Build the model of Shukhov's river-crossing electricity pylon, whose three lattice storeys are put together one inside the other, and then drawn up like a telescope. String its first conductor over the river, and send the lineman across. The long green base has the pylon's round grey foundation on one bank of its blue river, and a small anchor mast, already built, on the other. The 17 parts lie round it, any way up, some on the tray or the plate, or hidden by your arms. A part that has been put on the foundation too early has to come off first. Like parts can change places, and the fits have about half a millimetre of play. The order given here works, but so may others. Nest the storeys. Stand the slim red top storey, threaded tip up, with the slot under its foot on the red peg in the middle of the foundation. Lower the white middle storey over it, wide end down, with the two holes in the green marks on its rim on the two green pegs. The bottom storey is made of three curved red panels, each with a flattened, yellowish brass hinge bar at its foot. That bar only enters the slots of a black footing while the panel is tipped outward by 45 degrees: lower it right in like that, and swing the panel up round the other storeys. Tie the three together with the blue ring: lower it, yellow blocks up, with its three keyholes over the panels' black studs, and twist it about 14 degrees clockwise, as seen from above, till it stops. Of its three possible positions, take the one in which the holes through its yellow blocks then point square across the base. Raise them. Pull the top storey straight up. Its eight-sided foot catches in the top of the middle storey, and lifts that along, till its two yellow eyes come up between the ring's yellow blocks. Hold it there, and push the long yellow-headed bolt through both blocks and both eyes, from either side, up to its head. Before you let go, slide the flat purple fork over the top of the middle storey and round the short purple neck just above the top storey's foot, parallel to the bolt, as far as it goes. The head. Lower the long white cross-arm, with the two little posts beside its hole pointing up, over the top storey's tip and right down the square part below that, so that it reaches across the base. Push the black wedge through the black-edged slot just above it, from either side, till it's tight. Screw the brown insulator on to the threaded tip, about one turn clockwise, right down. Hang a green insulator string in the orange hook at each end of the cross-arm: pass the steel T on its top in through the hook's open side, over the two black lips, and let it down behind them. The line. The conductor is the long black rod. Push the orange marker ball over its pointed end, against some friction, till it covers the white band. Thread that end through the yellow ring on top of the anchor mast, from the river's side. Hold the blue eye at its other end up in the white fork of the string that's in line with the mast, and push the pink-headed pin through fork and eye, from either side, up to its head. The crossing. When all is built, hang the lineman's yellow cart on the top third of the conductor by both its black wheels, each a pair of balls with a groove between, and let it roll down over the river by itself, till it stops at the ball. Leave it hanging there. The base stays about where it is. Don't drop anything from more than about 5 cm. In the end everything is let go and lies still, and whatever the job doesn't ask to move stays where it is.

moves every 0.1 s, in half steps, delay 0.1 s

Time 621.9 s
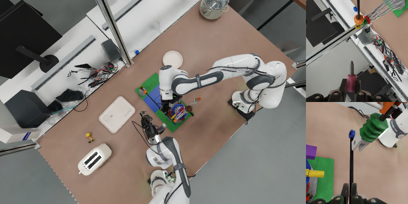C582 R525731258505569428430451448006e640663314 L480709260455530584463580453012e534630116

R507500504
R507502501
R507502501
R507502501
R507502501
R504500501
hold
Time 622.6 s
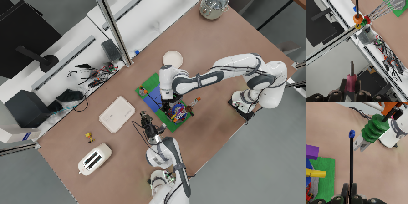C582 R526731259505569428430451448006e640662314 L480709260455530584463580453012e534630116

hold
hold
hold
hold
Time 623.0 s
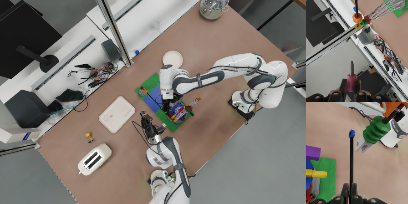C582 R526731259506569428430451448006e641662314 L480709260455530584463580453012e534630116

hold
R494502500
R492502503
R489502506
R487502507
R486502506
R487500504
R487500502
R489500500
